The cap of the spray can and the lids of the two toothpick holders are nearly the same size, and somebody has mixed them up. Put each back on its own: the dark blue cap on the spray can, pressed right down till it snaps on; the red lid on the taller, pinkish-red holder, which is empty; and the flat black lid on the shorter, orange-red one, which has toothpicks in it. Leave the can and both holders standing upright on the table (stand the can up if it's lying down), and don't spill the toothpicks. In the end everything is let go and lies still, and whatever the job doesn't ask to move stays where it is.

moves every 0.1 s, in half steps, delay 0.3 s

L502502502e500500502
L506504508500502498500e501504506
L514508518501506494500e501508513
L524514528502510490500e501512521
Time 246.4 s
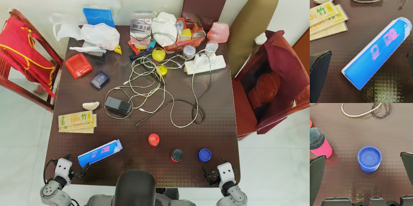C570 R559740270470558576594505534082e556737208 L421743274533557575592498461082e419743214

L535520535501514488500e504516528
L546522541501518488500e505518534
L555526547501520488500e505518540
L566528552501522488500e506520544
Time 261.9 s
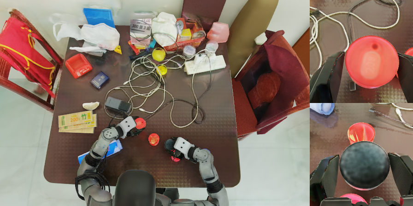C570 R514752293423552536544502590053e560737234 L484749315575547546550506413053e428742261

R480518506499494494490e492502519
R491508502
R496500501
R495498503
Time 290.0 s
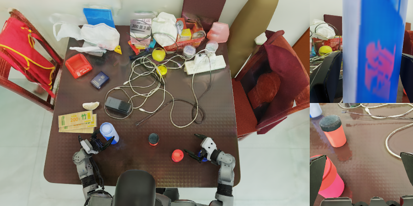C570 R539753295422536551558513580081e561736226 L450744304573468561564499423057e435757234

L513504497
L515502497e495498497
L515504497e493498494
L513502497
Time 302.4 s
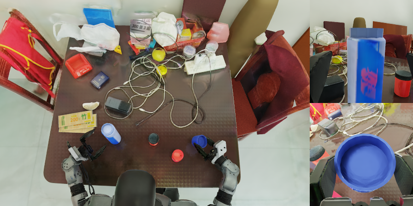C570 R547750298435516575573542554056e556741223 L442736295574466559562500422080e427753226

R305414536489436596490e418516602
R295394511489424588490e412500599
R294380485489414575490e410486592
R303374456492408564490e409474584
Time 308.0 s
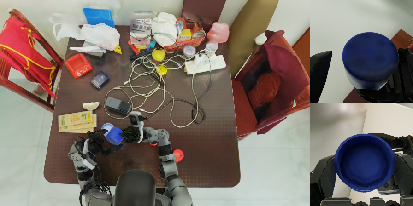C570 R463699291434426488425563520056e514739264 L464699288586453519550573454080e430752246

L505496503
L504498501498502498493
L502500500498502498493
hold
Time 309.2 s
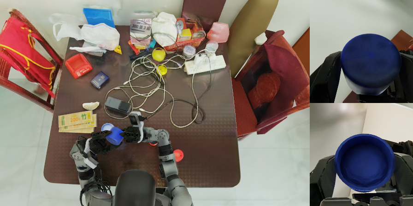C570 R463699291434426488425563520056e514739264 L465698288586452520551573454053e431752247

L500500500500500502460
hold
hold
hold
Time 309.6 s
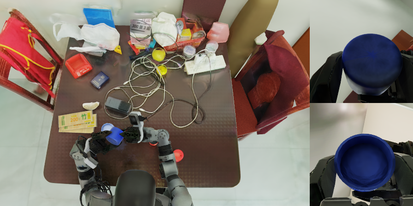C570 R463699291434426488425563520056e514739264 L466698288586452520551573454053e431752247

hold
R500502500500500500517
R500502500500500500517
R500500500500500500515
hold
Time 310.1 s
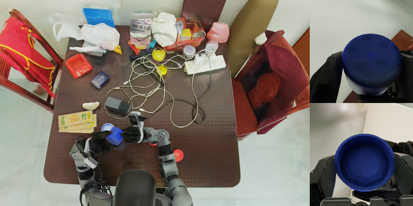C570 R463699291435425488425563520056e514739264 L466698288586453520551573454053e430752247

hold
hold
hold
R508510502500500500510
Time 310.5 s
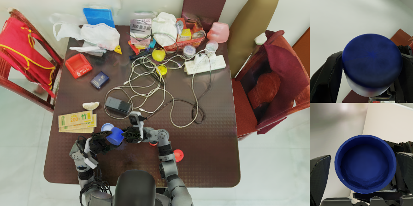C570 R463699291435425488425563520071e514739264 L466699288586454520550573454053e430752247

R516520504500500500510
R520528504500500500506
R520528504
R520526504
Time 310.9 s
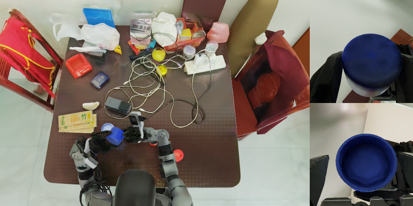C570 R464700291435425487424562520078e515739264 L466698288586453520550573454053e430752247

R520526504
R520526504
R518524504
R517522506
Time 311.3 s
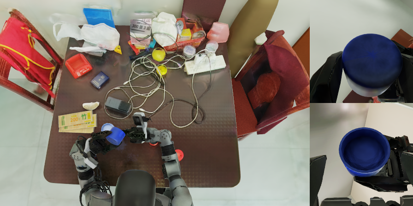C570 R467704292435425487424562520081e517740264 L466698288586453520550573454053e430752247

R515520505
R515518505
R513516505
R511514505
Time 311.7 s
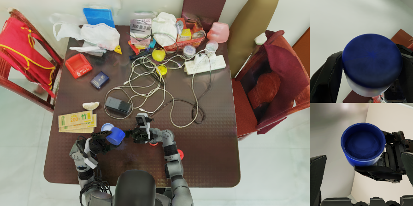C570 R470707292435425487424562519081e520740264 L466698288586453520550573454053e430752247

R509514504
R509514504
R509512504
R509512504
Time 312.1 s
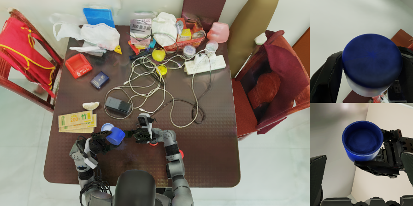C570 R472709292435425487424562519081e522740264 L466698288586453520550573454053e430752247

R509510504
R509510504
R509510504
R509512504
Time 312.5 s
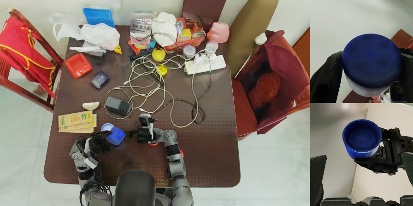C570 R473711293435425487424562519081e522740264 L466698288586453520550573454053e430752247

R509512504
R509512504
R509510506
R509510506
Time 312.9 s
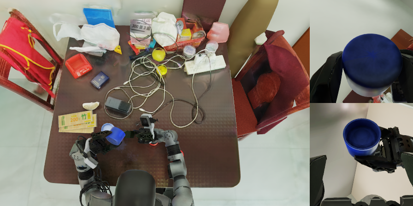C570 R474712293435425487424562519081e523740264 L466698288586453520550573454053e430752247

R509510504
R507508504
R505504503
R505504503
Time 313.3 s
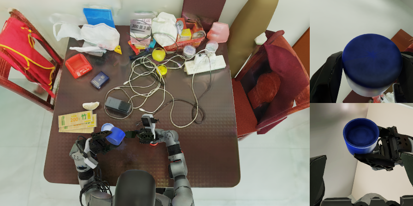C570 R475713293435425487424562519081e524740264 L466698288586453520550573454053e430752247

R503502503
R503502503
R503502503
R503502503
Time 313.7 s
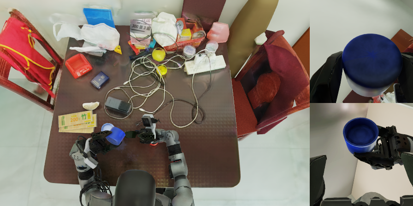C570 R475714293435425487424562519081e524740264 L466698288586453520550573454053e430752247

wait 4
L500502502e500500500
L496508507493500505490e494498499
L493516515484498509490e487494495
L489524522474496515490e477490491
L482532527465494519490e470484489
L475538527458494523490e464480488
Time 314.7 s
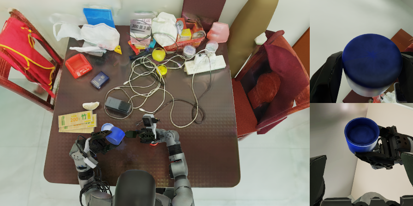C570 R476714294435425487424562519081e524740264 L465699289587455522549572452053e429752246

L469542528452492524490e460474485
L464544525448492523490e458470485
L461544520446490523490e458466485
L456544513442490522490e458462485
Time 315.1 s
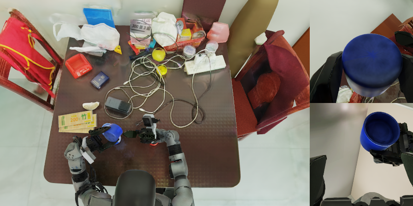C570 R476714294435425488424562519081e524740264 L461706294590473534543565437053e424748244

L454542506442488522490e461458483
L453538498440488519490e463456483
L455530492443486518490e466454486
L458524485446486514490e468454487
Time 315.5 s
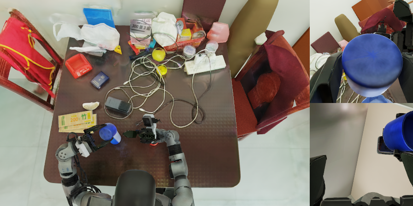C570 R476714294435425488424562519081e524740264 L455712296590497543539550422053e417743242

L461520481448486511490e472454486
L468514477453486510490e478456489
L472508477457488507490e481458492
L478504479464488506490e485462493
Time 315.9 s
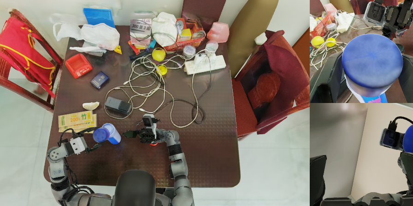C570 R476714294435425488424562519081e524740264 L448718294586522546541526412053e411735239

L484502480470490504490e489468493
L487498485479492503490e493476496
L490496490487494501490e494484499
L493496494494496501490e498490500
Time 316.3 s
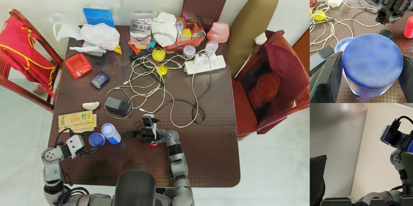C570 R476714294435425488424562519081e524740264 L444720291581538545546506411053e408729237

L496496499
L496496499
L496496499
L496496501
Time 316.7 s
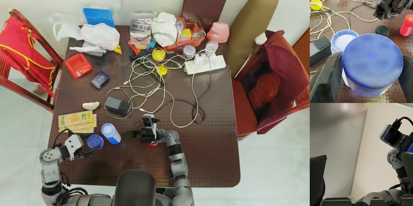C570 R476714294435425488424562519081e524740264 L443720289580542544548499413053e407726237

L498496502
hold
hold
hold
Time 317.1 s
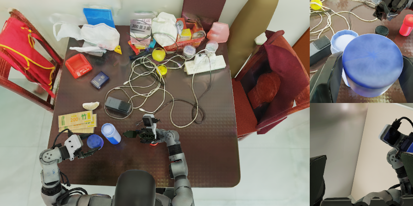C570 R476714294435425488424562519081e524740264 L443720289580542544549499413053e407726237

L504500511503500497490
L509502523506500493490
L514504530506502491490
L516506530504502491490
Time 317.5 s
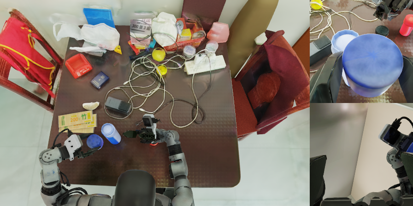C570 R476714294435425488424562519081e524740264 L443719289580542544549499413053e408726238

L516508530502502490490
L518508531503502488490
L516508528503502488490
L515506526504502491490e504508509
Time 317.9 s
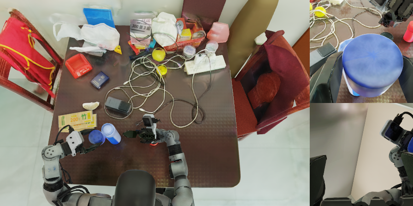C570 R476714294435425488424562519081e524740264 L445719294581536545549500413053e408728240

L513506523504500491490e505506507
L514502522504502491490
L514500518504502493490
L513500517504502493490
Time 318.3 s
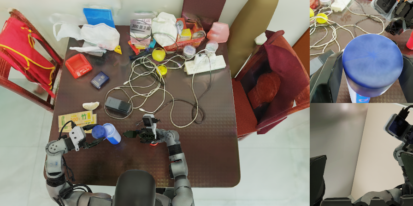C570 R476714294435425488424562519081e524740264 L447720299583531546549499413053e409729243

L514506511
L513510507
L509508504
L508506502
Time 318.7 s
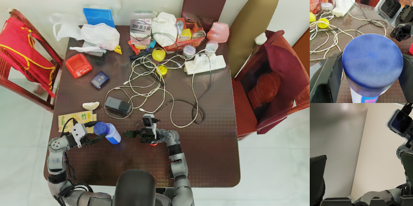C570 R476714294435425488424562519081e524740264 L449721302585526547549499413053e410730244

L508504502
L510502502
L514500503
L512500503
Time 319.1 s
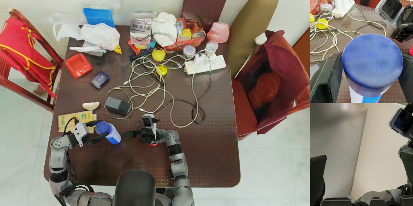C570 R476714294435425488424562519081e524740264 L449722303585525547549498413053e411731245

L512500501
L510502500
L510502500496502509490
L510506500492502517490
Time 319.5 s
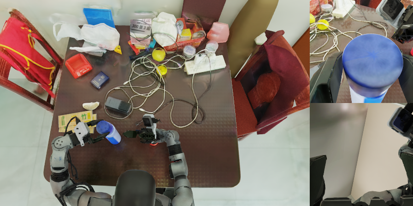C570 R476714294435425488424562519081e524740264 L450722304585525547549498413053e411731245

L510508500490502518490
L508512500490502516490
L506512499491500512490
L504510501493500511490
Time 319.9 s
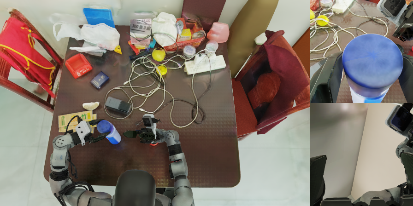C570 R476714294435425488424562519081e524740264 L451722304583532546549499413053e410729246

L506510501494500509490
L506506499496502507490
L504506499
L503506497
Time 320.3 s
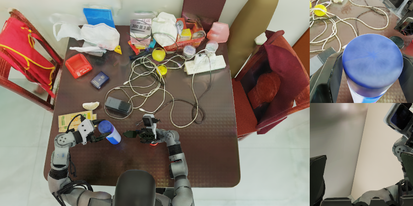C570 R476714294435425488424562519081e524740264 L452724304580540544549499413053e410726248

L503504497502500498490
L502502498
hold
hold
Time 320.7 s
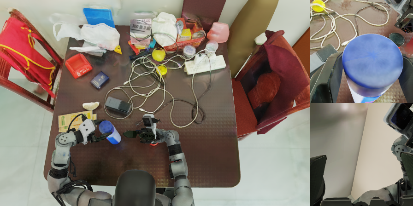C570 R476714294435425488424562519081e524740264 L452725304579543543549498413053e410725248

hold
hold
hold
hold
hold
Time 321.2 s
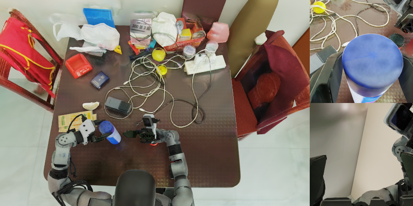C570 R476714294435425488424562519081e524740264 L452725304579542544549499413053e410726248

L500508498
L500512498
L500514500
L498518500493500503490
L496522499491498504490
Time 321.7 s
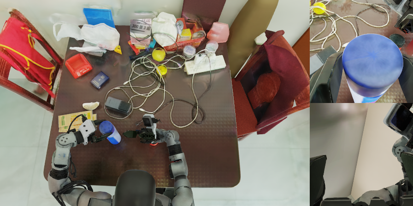C570 R476714294435425488424562519081e524740264 L452725304580541544549500413053e410726247

L496522499488498506490
L494522499488496508490
L494526499486496507490
L494528499484496507490
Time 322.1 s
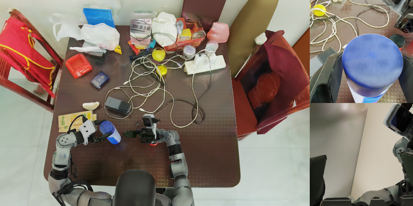C570 R476714294435425488424562519081e524740264 L453725304580541544548501412053e410726247

L494528499485496505490
L492528498485496505490
L493526496487496503490
L495526497487496503490
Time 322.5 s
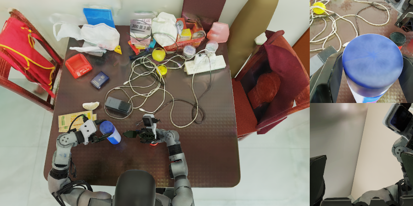C570 R476714294435425488424562519081e524740264 L453725304579543544548502412053e410725248

L495524497487496501490
L497514497495498497490
L498502498502500492490
L500498500504500493490
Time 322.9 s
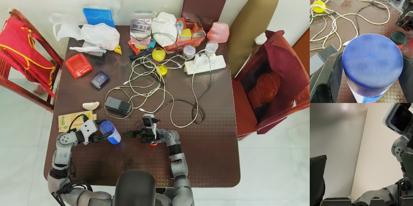C570 R476714294435425488424562519081e524740264 L453726304578544544548502412053e410725248

hold
hold
L500504498
L500504498
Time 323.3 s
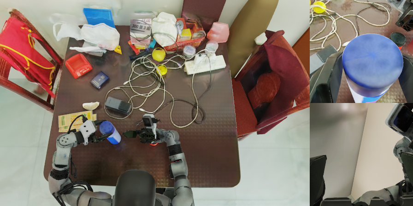C570 R476714294435425488424562519081e524740264 L452726304579541544549500413053e410727247

hold
hold
hold
hold
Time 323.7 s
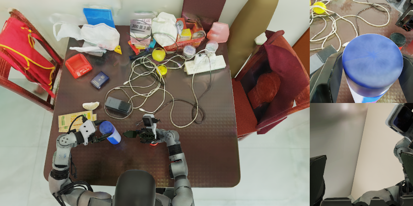C570 R476714294435425488424562519081e524740264 L452726304580541545549500413053e410727247

L500502500498500502517
L500504500498500502517
L500502500498500500514
L499490504
L499488504
L499490504
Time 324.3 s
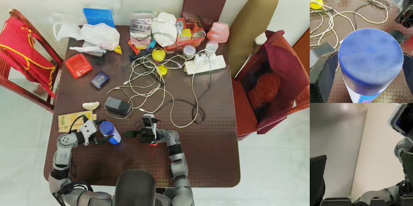C570 R476714294435425488424562519081e524740264 L452728303580543543549497413067e410727247

L500492502
L498484500502500500513
L496474499502500500513
L495468497500500500508
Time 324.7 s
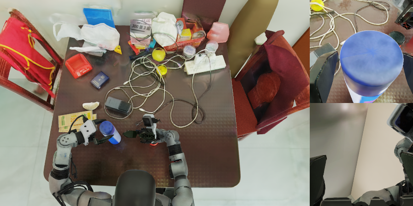C570 R476714294435425488424562519081e524740264 L452727304580542543549498413068e410727247

L495468495
L495468495
L497480495
L497480495
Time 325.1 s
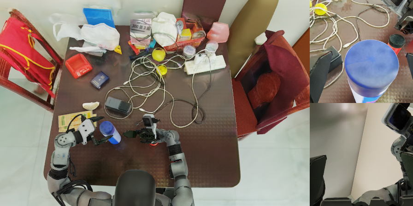C570 R476714294435425488424562519081e524740264 L452723304579542545549501413080e410725248

L497478495
L497470495
L497474495
L497472495
